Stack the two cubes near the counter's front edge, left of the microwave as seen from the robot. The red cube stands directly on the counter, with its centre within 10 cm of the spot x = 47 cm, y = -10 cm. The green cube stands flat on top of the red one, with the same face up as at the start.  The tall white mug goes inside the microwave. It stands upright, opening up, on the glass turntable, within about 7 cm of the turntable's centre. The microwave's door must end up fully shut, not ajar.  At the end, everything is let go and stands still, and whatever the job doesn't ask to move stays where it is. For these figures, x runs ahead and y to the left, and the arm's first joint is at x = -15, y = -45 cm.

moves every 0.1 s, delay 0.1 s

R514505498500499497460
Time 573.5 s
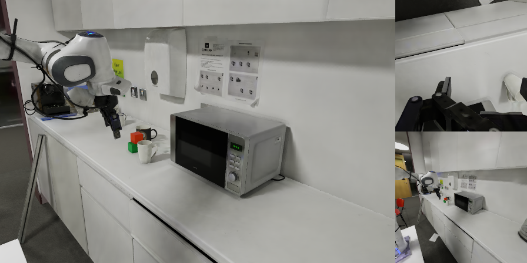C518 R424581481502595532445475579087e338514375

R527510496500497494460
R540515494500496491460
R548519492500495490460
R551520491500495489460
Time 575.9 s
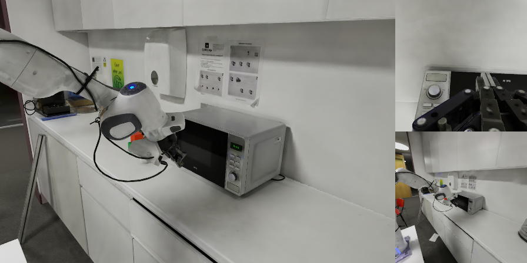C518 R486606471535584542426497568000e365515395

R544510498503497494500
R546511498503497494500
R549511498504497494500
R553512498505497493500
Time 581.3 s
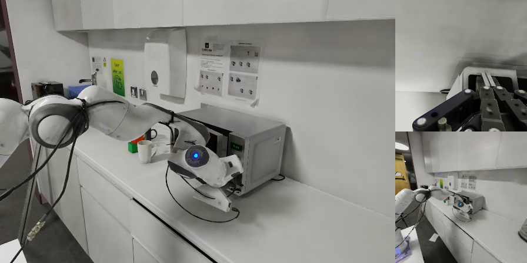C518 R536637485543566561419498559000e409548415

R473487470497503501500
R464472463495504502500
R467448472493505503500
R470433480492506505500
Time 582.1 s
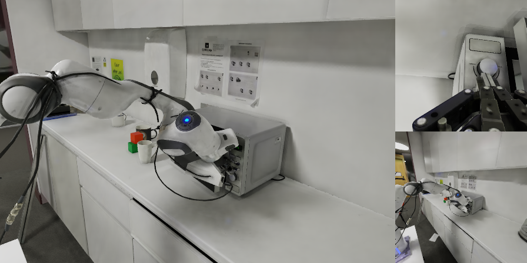C518 R530612477545572553423501563000e396533411

R483434491492509510500
R487432493493509509500
R489432501493510509500
R490434509493510508500
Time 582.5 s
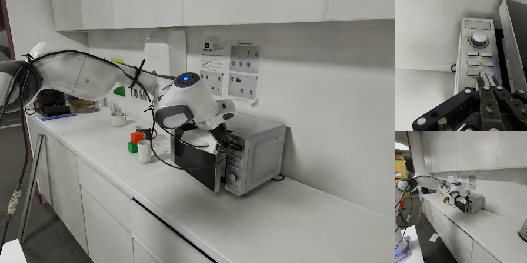C518 R526591476541579545426500567000e389528410

R490452523493511507500
R491470533494511506500
R493486537494511505500
R499497528495510503500
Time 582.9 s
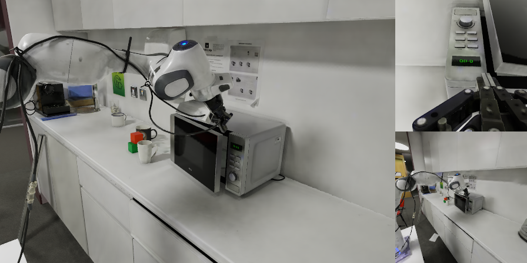C518 R522575483539583540430498572000e387527411

R502502523495509502500
R503503518496509502500
R503501516496508502500
R502499514496508501500
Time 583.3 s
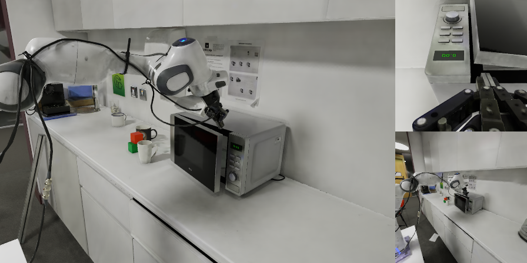C518 R521575491538585536434498575000e388530415

R501498512496507501500
R501498510497507500500
R501498508497506500500
R501499507497506500500
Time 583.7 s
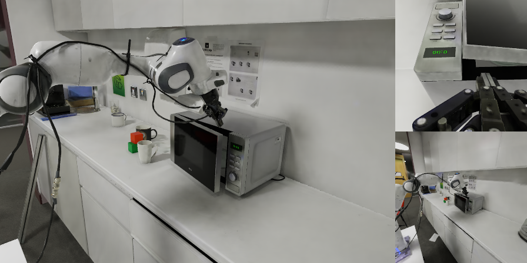C518 R520576497538586535436498577000e390533418

R500499506496506500500
R500499506496506500500
R501499503497506500500
R501499501497505500500
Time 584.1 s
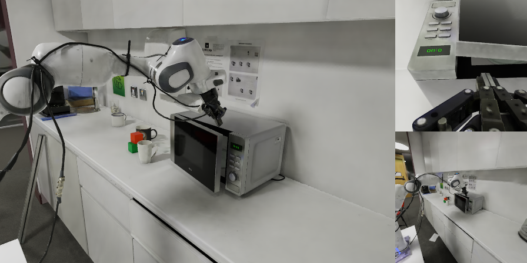C518 R520576499539586534437498578000e390534420

R502499498497505500500
R501498497497505500500
R501498497497505500500
R501498497497505500500
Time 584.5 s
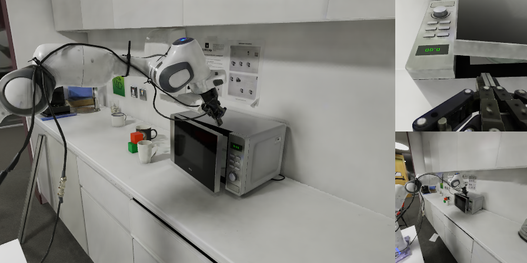C518 R520576500539586533437498578000e391534420

R500499499498504500500
hold
hold
hold
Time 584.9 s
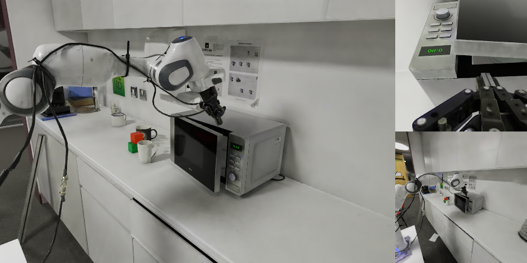C518 R520575499540587530440500580000e390535421

hold
hold
hold
hold
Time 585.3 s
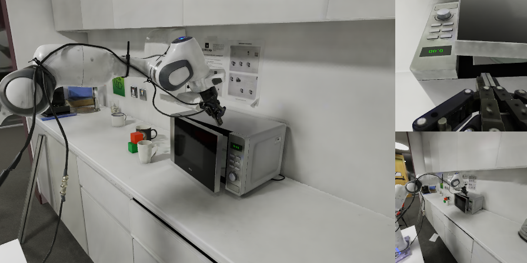C518 R520576499540587529441500581000e391535422

hold
R501512501
R502525502
R499536499
R495543497
R482532490501501499500
R468519483502501499500
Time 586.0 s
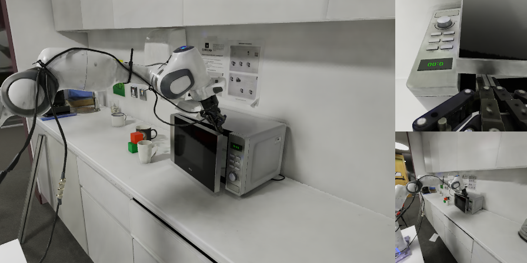C518 R521583499539588528442500581000e391536422

R455506475502502499500
R457499476
R451498474
R447500473
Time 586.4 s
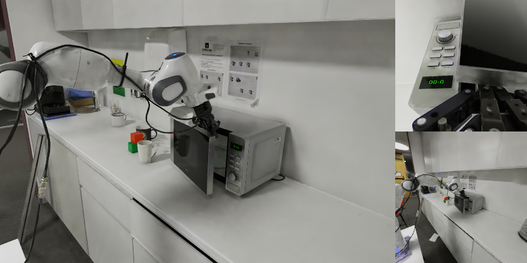C518 R516588495541587526444502583000e385531420

R444502472
R452503478
R449503480503497501500
R447503481503497500500
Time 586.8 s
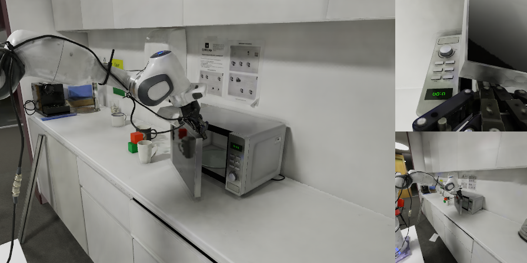C518 R504587489541587526444502583000e376522411

R443504480502496500500
R451503484502497500500
R448503487503496500500
R445502489503495499500
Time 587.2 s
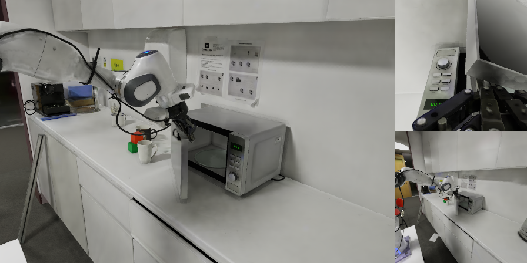C518 R495587485540588526443502582000e370518403

R440503490503494499500
R449502493503495499500
R446502495504494500500
R444502496504494499500
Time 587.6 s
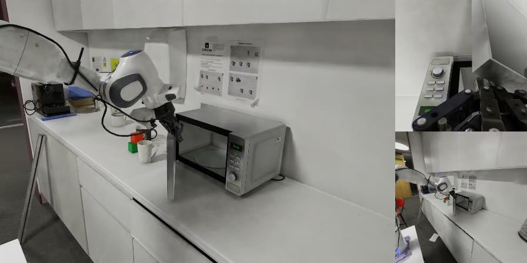C518 R482587482539588527440502580000e363515394

R440502498503493499500
R450502499503494499500
R448501501503493499500
R446501502503492499500
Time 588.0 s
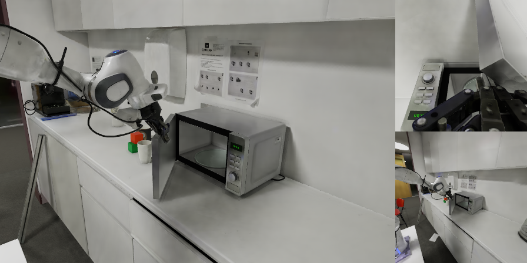C518 R470587481537588529436501577000e358513386

R441502504503492499500
R451502504503493499500
R449502506503493499500
R448502508503492499500
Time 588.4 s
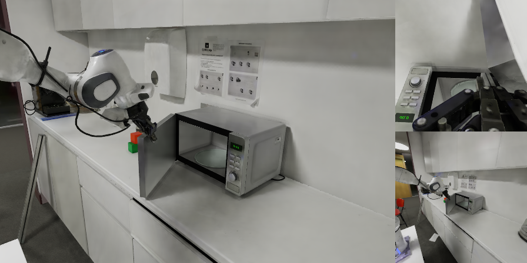C518 R459587483535588532432501573000e353513380

R444502511503491499500
R453502508503492499500
R453502510503492499500
R452502512503491499500
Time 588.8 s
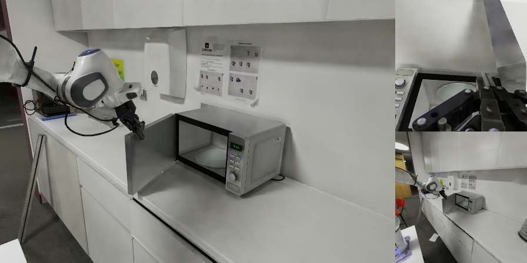C518 R447587486533588535427500569000e350513375

R452502513502491499500
R451502516502490499500
R451502517502490499500
R451502519502490499500
